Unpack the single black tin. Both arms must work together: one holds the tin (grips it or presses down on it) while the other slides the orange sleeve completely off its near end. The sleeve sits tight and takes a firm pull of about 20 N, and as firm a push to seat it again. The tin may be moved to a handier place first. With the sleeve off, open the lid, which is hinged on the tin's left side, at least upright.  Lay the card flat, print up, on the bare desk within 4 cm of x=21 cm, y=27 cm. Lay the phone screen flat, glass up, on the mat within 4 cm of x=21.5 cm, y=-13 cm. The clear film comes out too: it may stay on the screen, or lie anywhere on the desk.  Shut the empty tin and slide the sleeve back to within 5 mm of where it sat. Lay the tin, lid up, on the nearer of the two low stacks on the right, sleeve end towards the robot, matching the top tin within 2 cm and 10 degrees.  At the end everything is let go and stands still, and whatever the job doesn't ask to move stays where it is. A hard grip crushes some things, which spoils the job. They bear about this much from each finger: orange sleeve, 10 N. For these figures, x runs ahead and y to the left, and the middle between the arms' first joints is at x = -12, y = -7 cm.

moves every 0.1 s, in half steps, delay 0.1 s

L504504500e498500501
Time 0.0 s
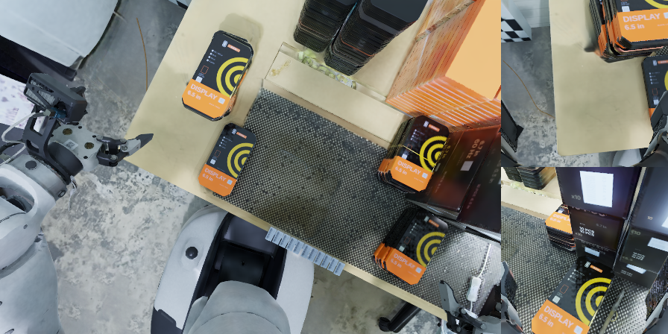C592 R601628200503522597600503496121e546588082 L442626271542560568586497449121e417611154

L521512501496500500500e494500505
L541528498487500502500e486500513
L560540496483500501500e481500520
L576550488479500503500e476498525
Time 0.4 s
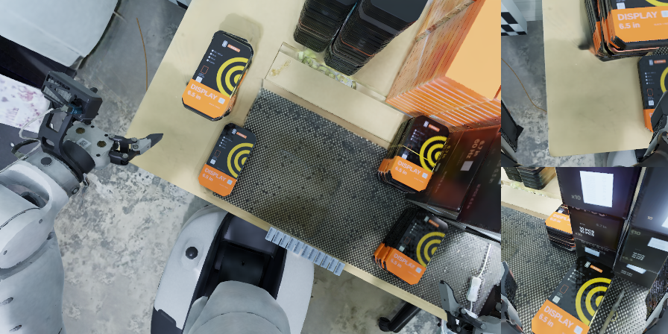C592 R601628200503522597600503496121e546588082 L448631271540565564587494451121e415611156

L585560475477502507500e474498528
L589566460476502509500e470496530
L587570445475502512500e468494531
L580572431476502516500e468492531
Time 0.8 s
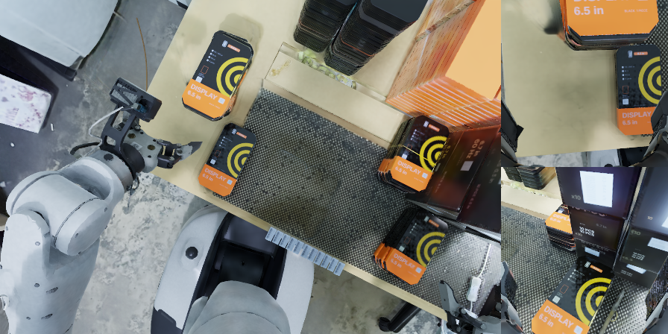C592 R601628200503522597600503496121e546588082 L464644264535578552589491454121e409610162

L567572422479500517500e468490531
L554568412479500517500e469488528
L539562410482502518500e473490526
L527552416485502516500e475490523
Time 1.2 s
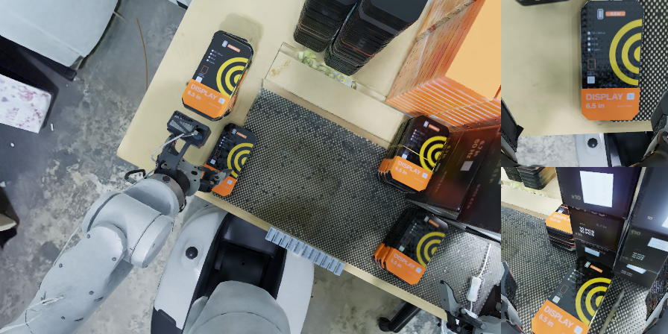C592 R601628200503522597600503496121e546588082 L475657248524588541590496457121e404608167

L516544426489500514500e480490518
L506532444492500511500e485492514
L503518465496500506500e489494510
L500508487e496498506
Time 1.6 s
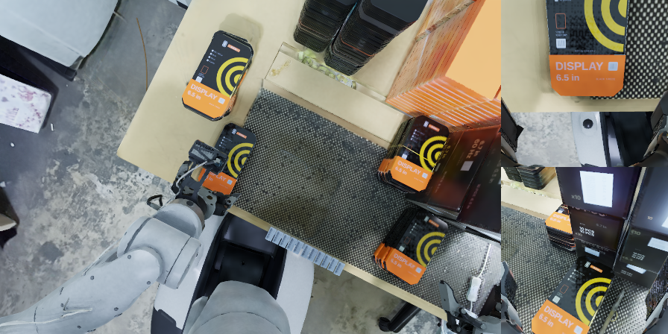C592 R601628200503522597600503496121e546588082 L476664236517592536591500459121e401606170

hold
hold
hold
hold
L503520512500502500481
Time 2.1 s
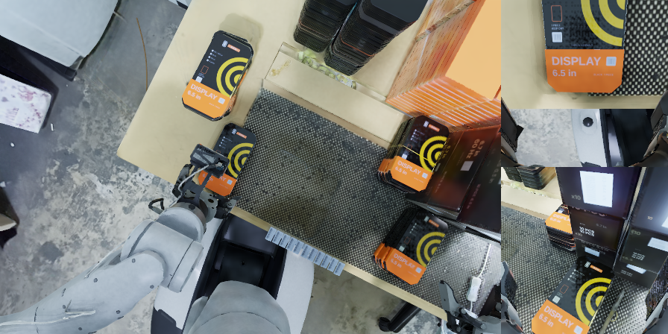C592 R601628200503522597600503496121e546588082 L476664236516592536591500458121e401606170

L506536517498502501481
L508540516498500501487
L509530514
L508524507
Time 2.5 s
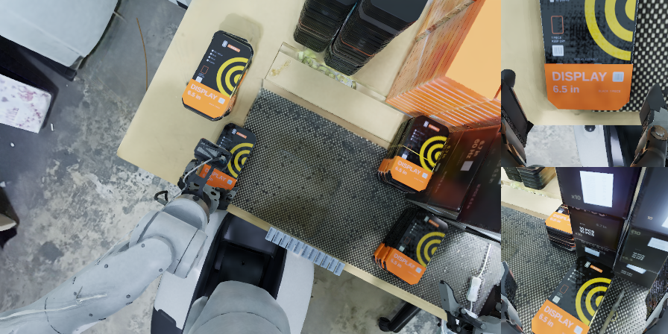C592 R601628200503522597600503496121e546588082 L477671239516592536591501458102e402608172

L506516504
L506514504
L506514504
L506512504
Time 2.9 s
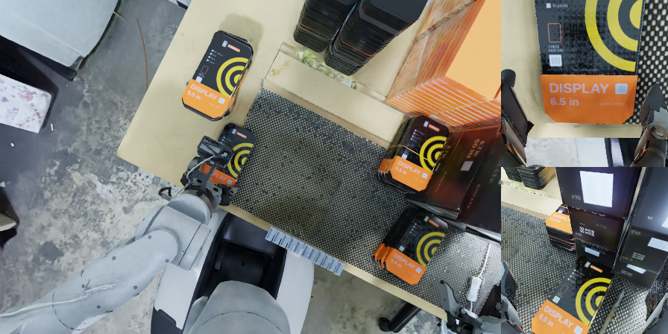C592 R601628200503522597600503496121e546588082 L478674241516592536591501458102e404609172

L505512502
L505510502
L505512502
L507508501
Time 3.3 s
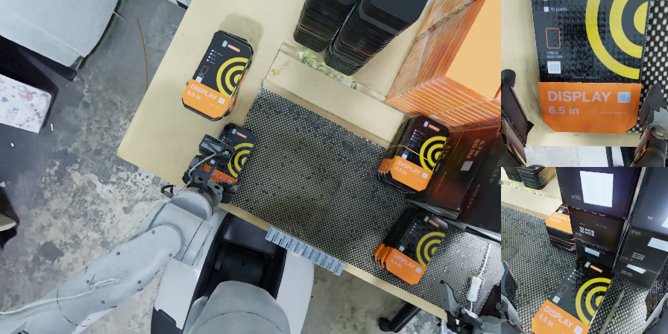C592 R601628200503522597600503496121e546588082 L478676241516592536591501458102e405609172

L504504500
L504500498
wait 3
L502500499499500498495
L502500499499500498495
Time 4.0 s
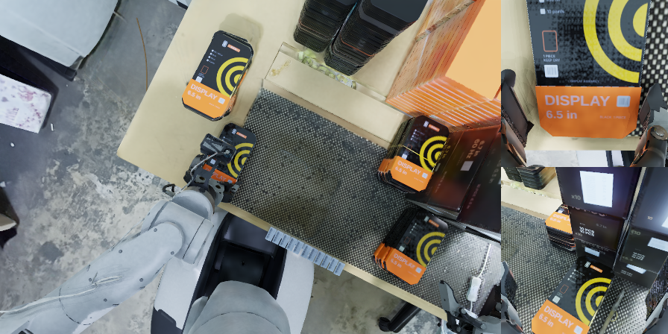C592 R601628200503522597600503496121e546588082 L479677241516592536591500458101e405610173

L500500500500500500494
L500500500500500500494
L500500500500500500494
L500500500500500500494
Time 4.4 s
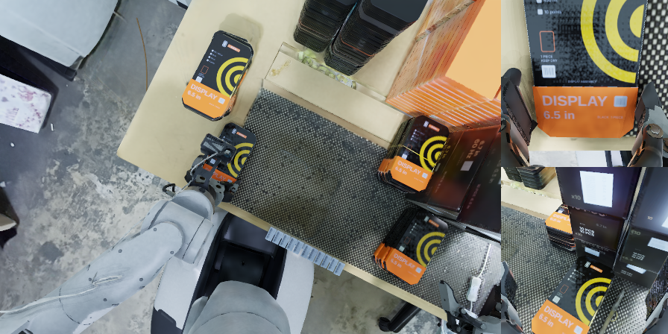C592 R601628200503522597600503496121e546588082 L479677241516592536591500458094e405610173

L500500500500500500495
L500500500500500500495
L510500489500500500507
L520498477
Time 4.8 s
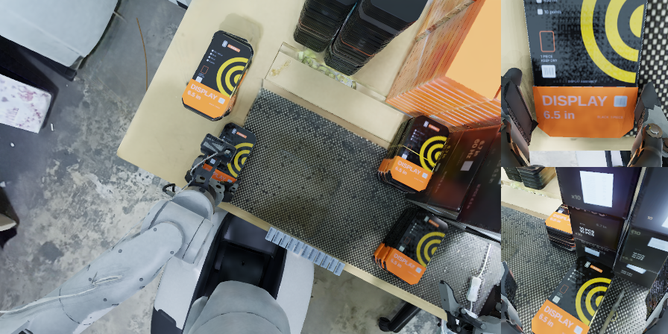C592 R601628200503522597600503496121e546588082 L479677241516592536591501458093e407610172

L542498462497492499500
L556500455497482499500
L569500454499480498500
L561502460499484498500
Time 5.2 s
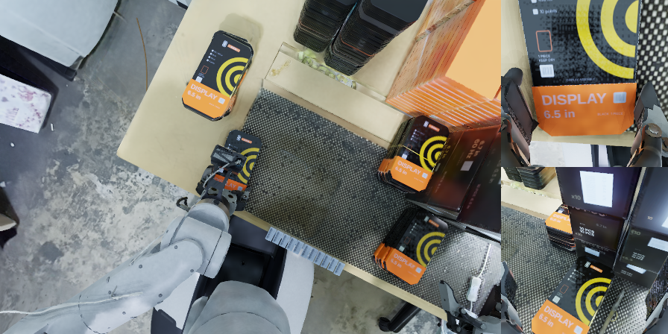C592 R601628200503522597600503496121e546588082 L488676234512592538595501468092e413613169

L545502470499490498500
L535502477500490500500
L531502481498490501500e551508463
L531502481497492499507e554504455
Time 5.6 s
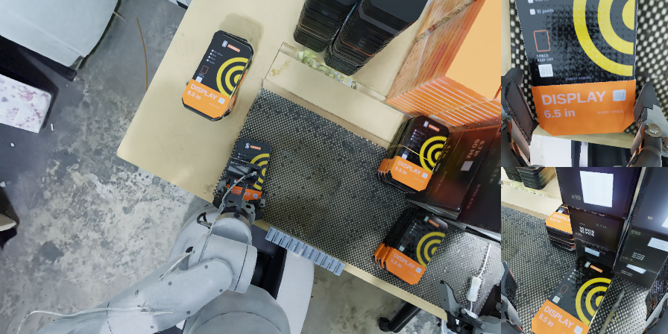C592 R601628200503522597600503496121e546588082 L496676230509592539597501475092e421615165

L522504481497492499500
L515504486498494501500
L514502487500496500500e529496468
L510502489e526496470
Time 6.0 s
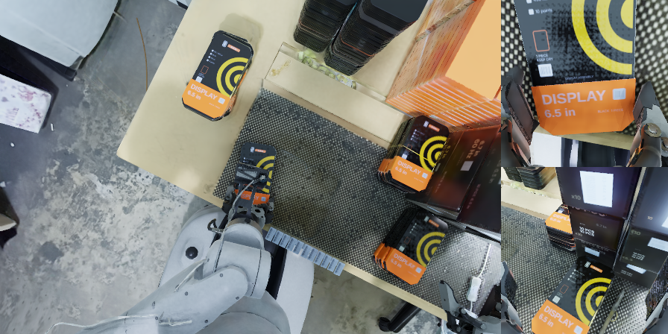C592 R601628200503522597600503496121e546588082 L500676228508592540598501479091e428616160

Re500500500 L502504490e505500496
L502504495498496501500
Re500500500 L503502496e493504519
L506502495
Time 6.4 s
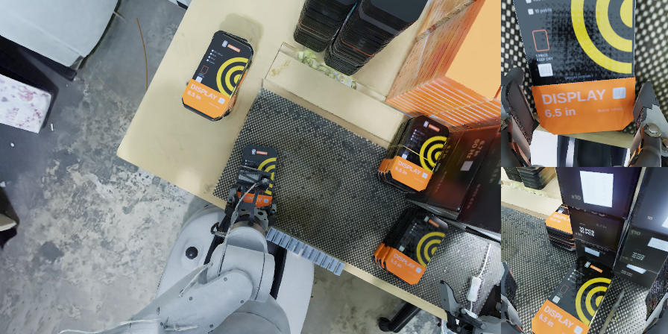C592 R601628200503522597600503496121e546588082 L500676226507592539598500482091e430616158

Re500500500 L505502497e491504518
L508502494500498500500
Re500500500 L505502496e493504517
L506502495
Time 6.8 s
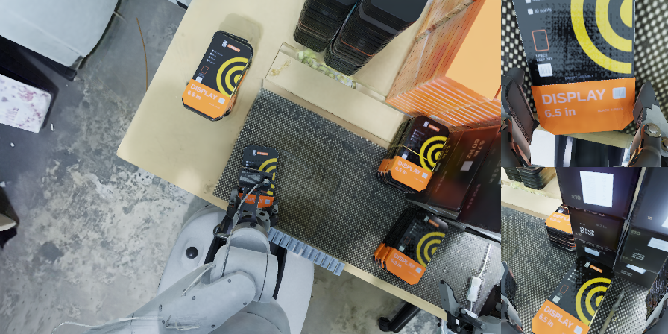C592 R601628200503522597600503496121e546588082 L501676226507592539599500484091e429616160

L504502498
L503502496
hold
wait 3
R485506505499488489460 L499498498498500501518
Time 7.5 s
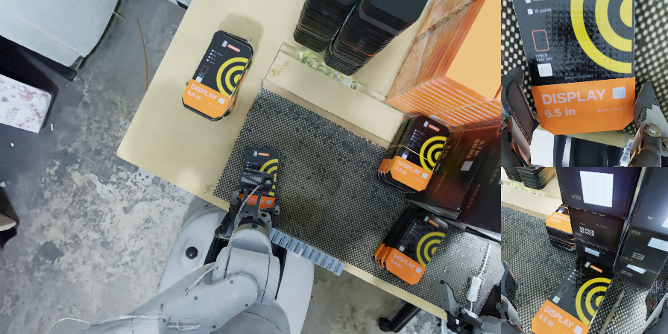C592 R601628200503522597600503496121e547588082 L502676225507592539599500483091e428616162

R469512508499478480460 L500494500498500501518
R463514511500472478460 L502458510506516499512
R463514511500472478460e558486486 L506424517514532496500
R464514513500472476462e566482484 L504438522510548498500e462496518
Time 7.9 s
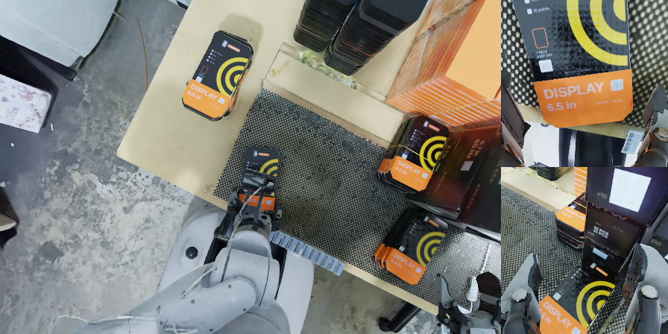C592 R595630202491522597598487512065e551588081 L502670226511591540596501472108e426616164

R456520510498470477476 L502468519501558502500e465496534
R460518510498472477491 L497486521498558505500
R462516509498472477500 L497484530500558504500
R461514512500472476500e560490500 L498484534500560504500
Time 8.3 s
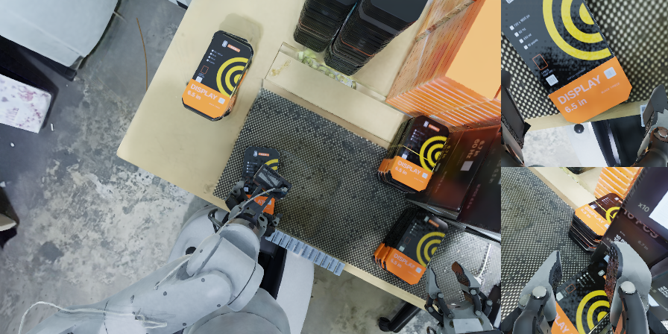C592 R586634204475527593590471532041e562586080 L503666227525592529575501433108e419615173

R461514512500472476500e561490502 L499484536500560504500
R458518509498470477500 L499488536500558504500
R460516510500470476500 L498490534501558506500
R461514512500470478500 L498488534501558506500e482476597
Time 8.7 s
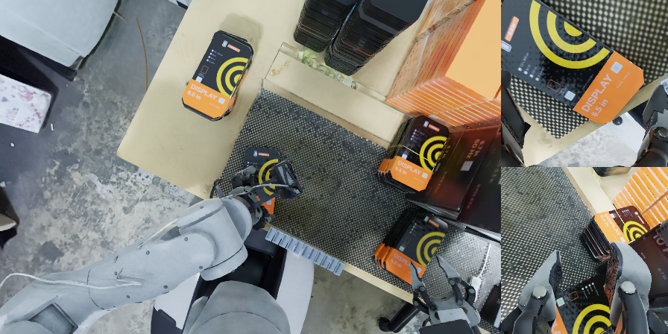C592 R579637206463533587576456549041e572585081 L503665232532594514538501408108e414613189

R463514511500470478500 L500488533500560504500e485468604
R463512511500472476500 L498492532500562504500
R461512512500472476500 L499494531500560504500
R459512513501470475500 L500496524500560500500e498458585
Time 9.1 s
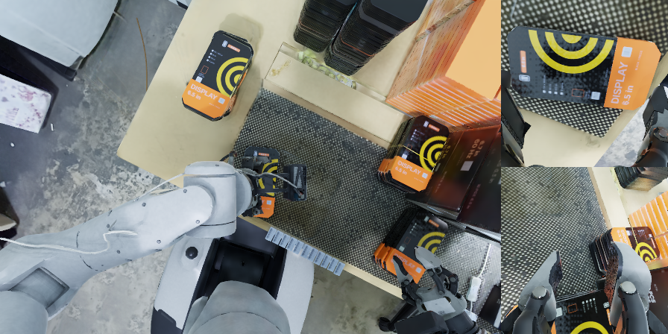C592 R571640208452540578556446562041e581585084 L504664236532595498494500400108e413608206

R461512512501470475500 L501498520498560496500e495452582
R461512512500472476500 L494500520501560497500
R459512513500472476500 L498500519500560496500
R459512513502470477500 L501502515497560495500e507410603
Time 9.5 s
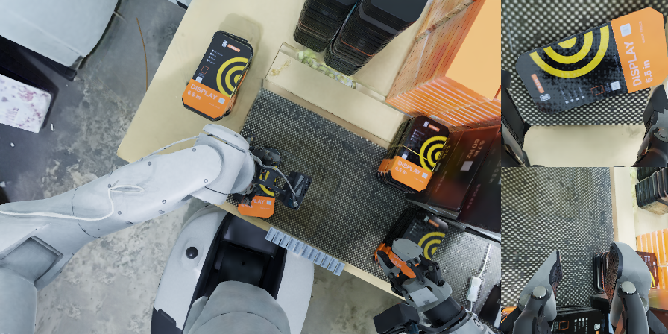C592 R564644210446550568533438571041e591586089 L504664239530594482451499413108e414597222

R461510512502470477500 L502502514497558495500e516348645
R461512512500470476500 L484504527502564499500e543320646
R461512512500470476500 L479506530502570499500e576330617
R462510514501470475500 L479506530502574499500e594358586
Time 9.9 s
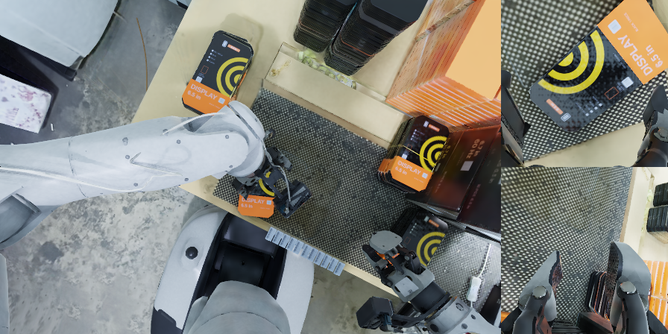C592 R556647211442559556507435576041e600587097 L507665239527591468423501436108e421578240

R462510514501470475500 L478504528502578499500e599394559
R462510514501470475500 L478504528502582499500e606414541
R462510514501470475500e546504569 L481502525499582498500e612428526
R478504510502482486500e536494547 L482502522500580500500e612442516
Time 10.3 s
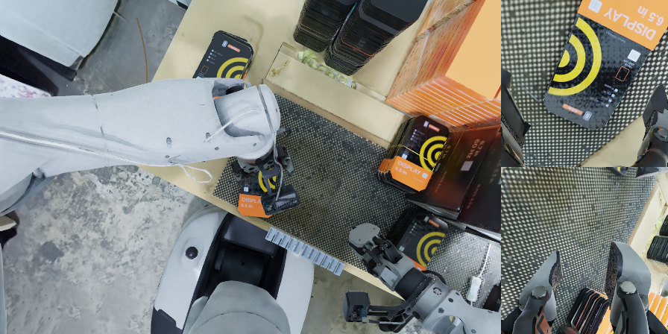C592 R548650213443570544480437575041e607588107 L506666241515590458403505476108e436563249

R494498505502494495500 L483502521500574500500e600458506
L492502515501538502500
L497502508501508502500
hold
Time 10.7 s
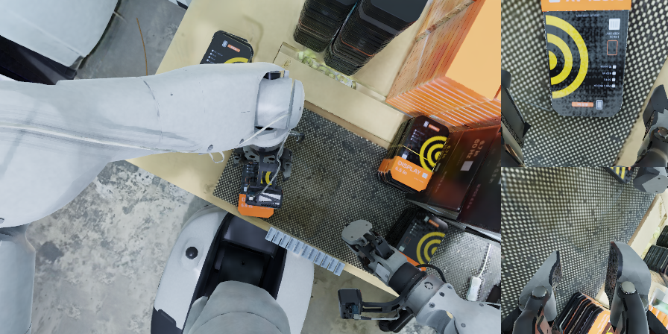C592 R548650214444571543477436574041e611588111 L504666244501590456400505507108e449557250

hold
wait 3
L502516499
L504530500
L502536499
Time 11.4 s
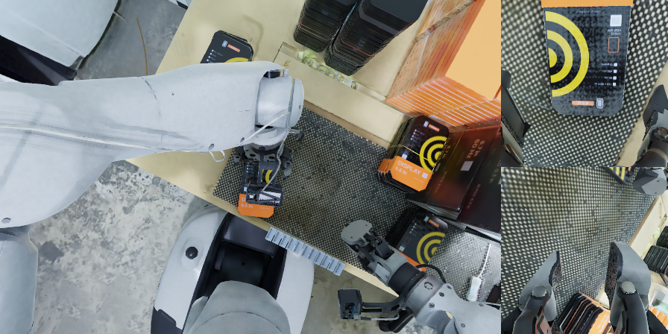C592 R548650214444570543477436574041e611588111 L505668245502590456400506507108e450559250

L501532497
L500526500
L500520500
L500514500
